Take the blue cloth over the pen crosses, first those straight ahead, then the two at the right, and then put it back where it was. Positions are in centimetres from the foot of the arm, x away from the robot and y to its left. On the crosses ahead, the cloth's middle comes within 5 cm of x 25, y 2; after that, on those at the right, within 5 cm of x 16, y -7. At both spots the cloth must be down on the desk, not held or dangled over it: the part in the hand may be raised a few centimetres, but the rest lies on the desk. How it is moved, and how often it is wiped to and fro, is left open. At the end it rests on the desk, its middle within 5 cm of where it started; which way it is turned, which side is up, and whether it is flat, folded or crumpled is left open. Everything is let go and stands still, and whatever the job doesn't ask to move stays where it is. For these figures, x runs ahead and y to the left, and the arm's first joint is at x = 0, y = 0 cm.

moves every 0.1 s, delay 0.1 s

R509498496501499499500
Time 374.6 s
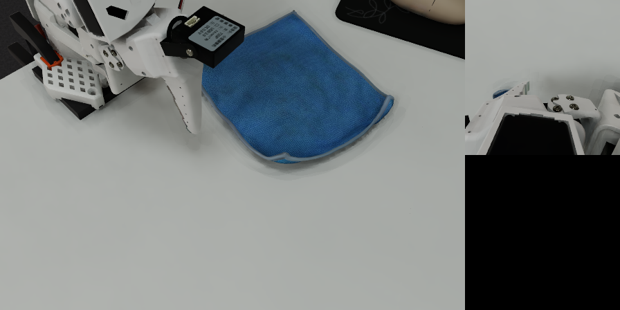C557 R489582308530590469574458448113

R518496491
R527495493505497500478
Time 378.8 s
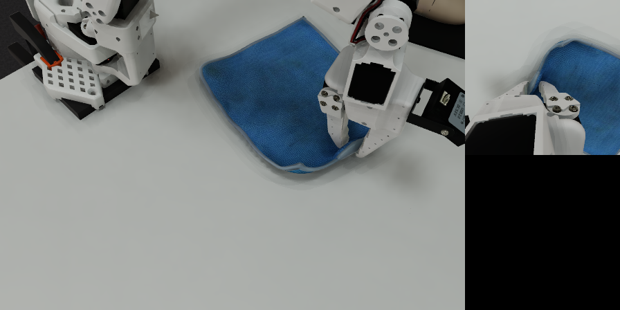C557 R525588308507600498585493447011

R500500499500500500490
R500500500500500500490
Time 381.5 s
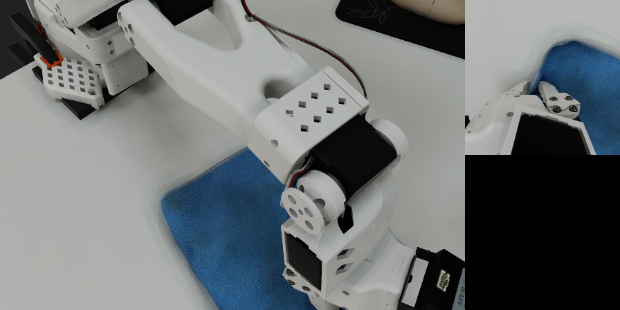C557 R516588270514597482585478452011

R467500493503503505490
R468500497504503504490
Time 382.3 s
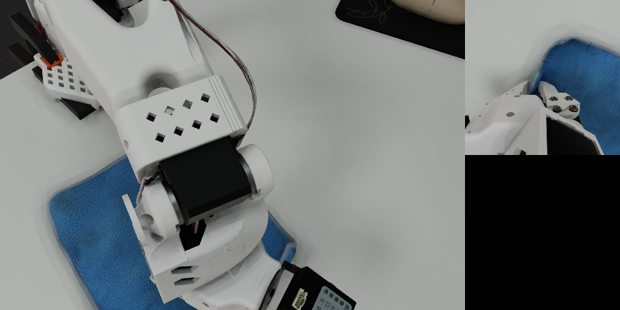C557 R495588273503600492586493450011

R506500522
R516500527501500499490
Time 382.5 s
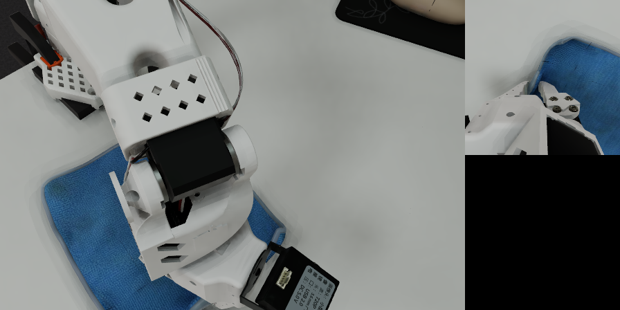C557 R494588277503600493585494448011

R513500519
R514500517
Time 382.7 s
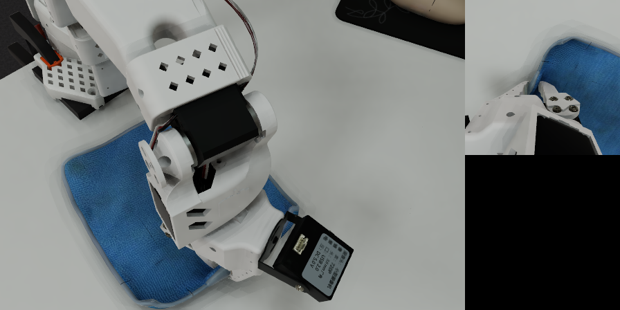C557 R498588281504600494586493449011

R521500523501500499490
R519500521
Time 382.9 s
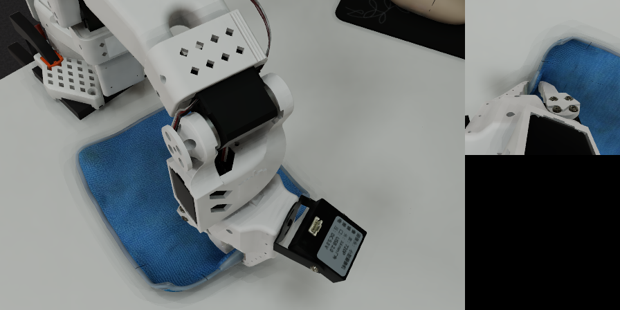C557 R502588286505600494586493449011

R519500520
R523500524501499499490
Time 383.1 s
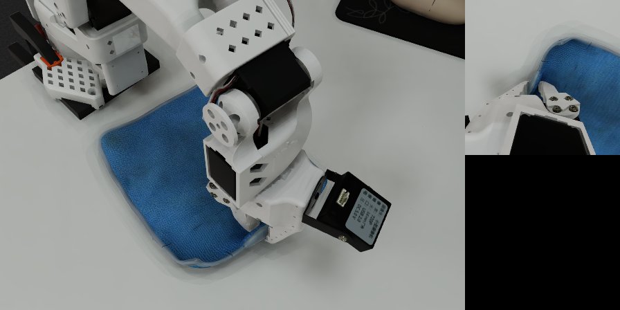C557 R506588289505600495586493449011

R519500521
R517500521500499499490
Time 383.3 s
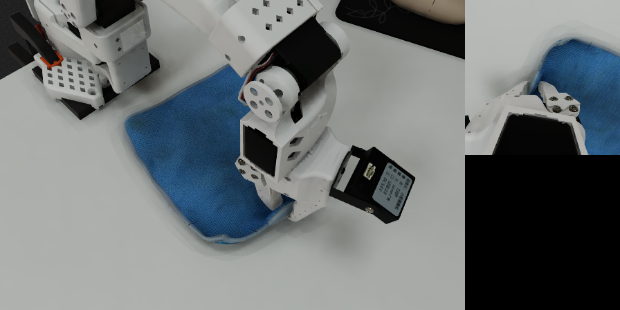C557 R510588293506600496586493450011

R520500525500499498490
R517500522
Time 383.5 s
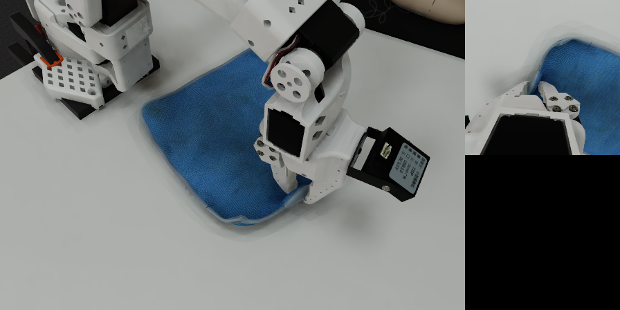C557 R515588299507600496586492450011

R516500522501499500490
R519500527502499500490
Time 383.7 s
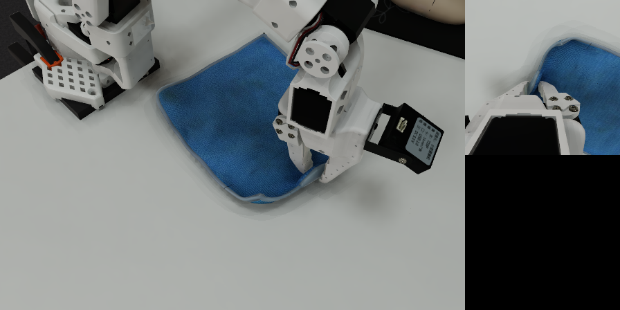C557 R517588302508600497586492450011

R511501518
R506501512
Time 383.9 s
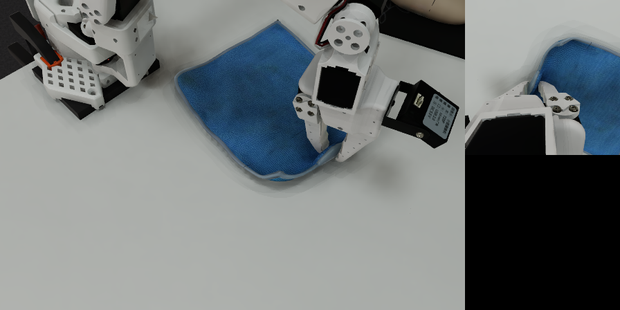C557 R521588307508600497587492451011

R507501513
R504501509501499501514
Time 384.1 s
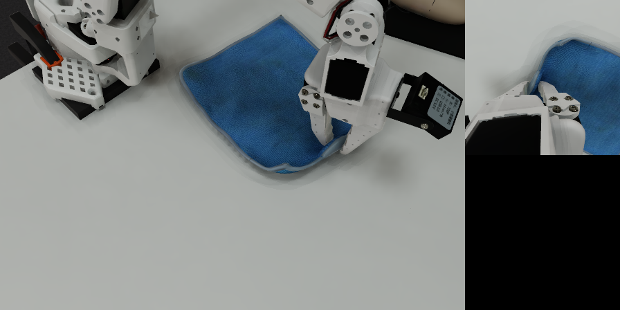C557 R523588310508600498587492451011

R500501503501499501506
hold
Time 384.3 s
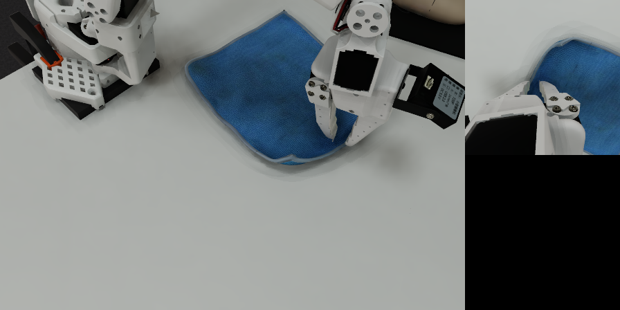C557 R523588311508600498587492451018

hold
hold
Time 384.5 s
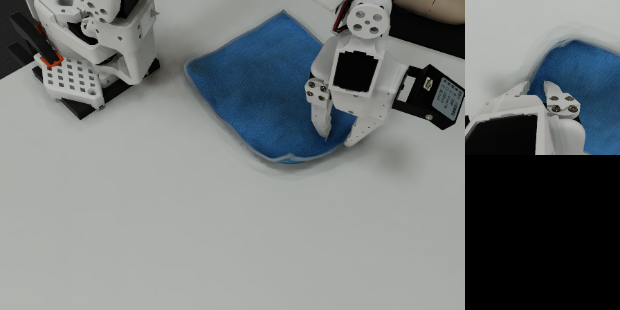C557 R523588311508600498587493451017

hold
hold
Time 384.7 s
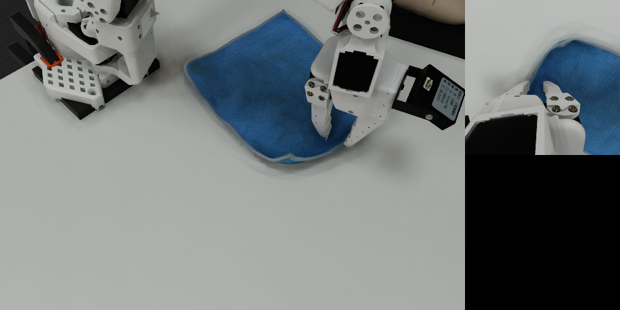C557 R523588311507600498587493451017

R502490499500500500513
R504480498500500499513
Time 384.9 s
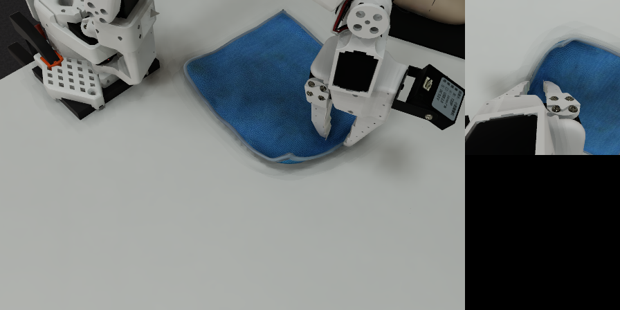C557 R523587311505600499587495452021

R505465498498500495522
R504454498497500492515
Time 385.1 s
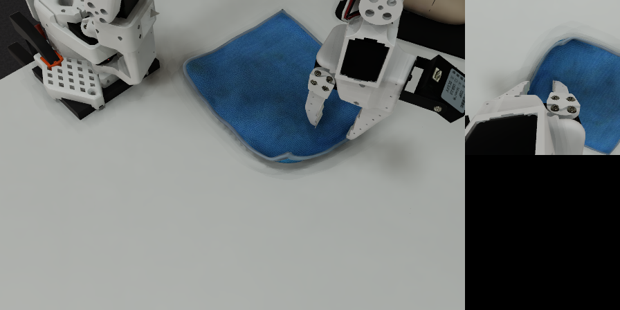C557 R523583311505600499587496452030

R505469497497500492509
R503490499499500496500
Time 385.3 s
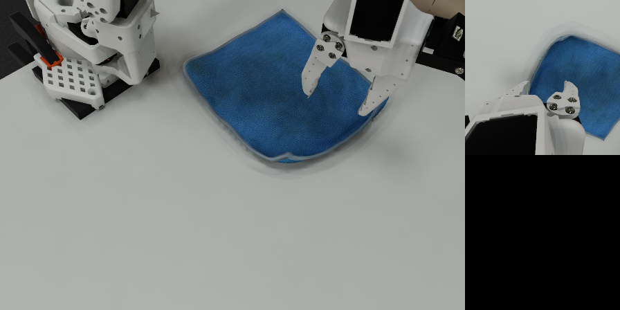C557 R524574311510599497587489452042

R501497500
R501497499
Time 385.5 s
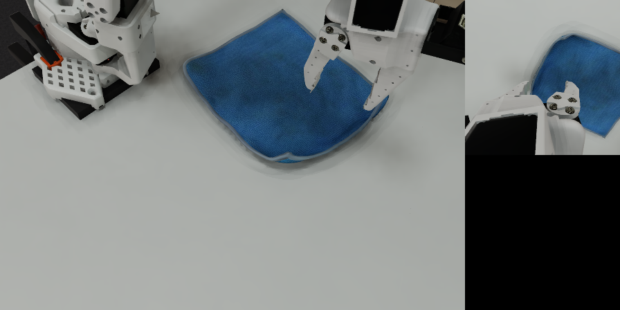C557 R524574311510599497587490452042

R501498499
R501497499
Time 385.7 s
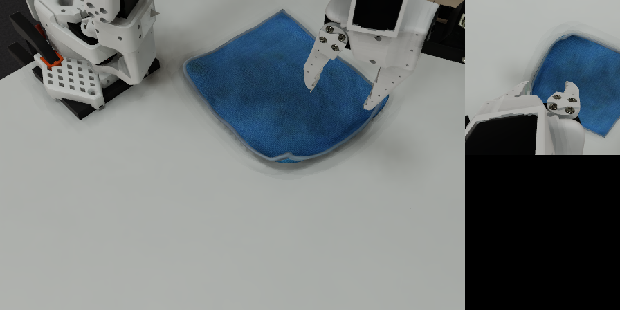C557 R524574311510599497587490452042

R501497499
R501498499
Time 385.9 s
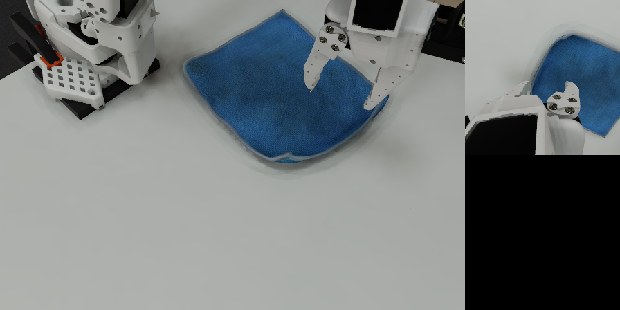C557 R524574311510599497587490452042

R501498499
R501498499
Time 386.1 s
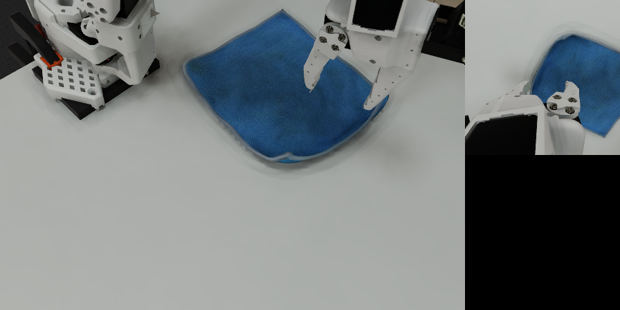C557 R524574311510599497587490452042

R501498499
R501498499
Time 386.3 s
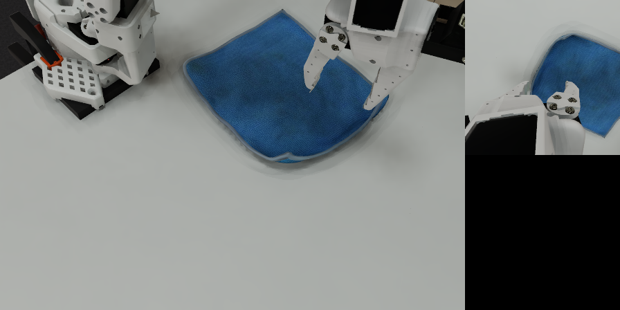C557 R524574311510599497587490452042

R501498499
R501497499
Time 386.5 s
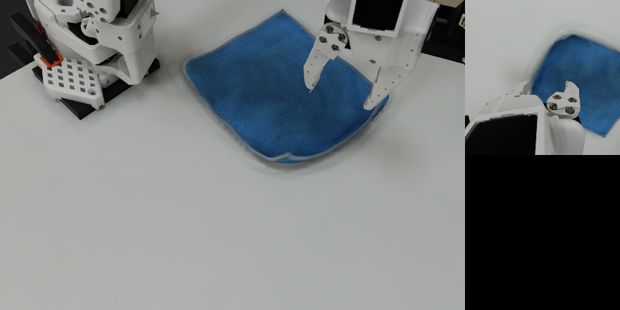C557 R524574311510599497587490452042

R501497500
R501498500
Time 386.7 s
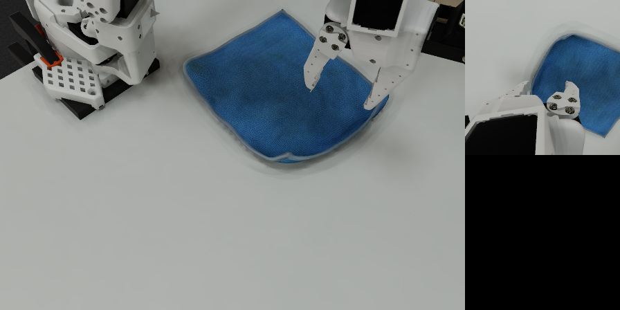C557 R524574311510599497587490452042

hold
R501498499
R501498499
R501498499
done
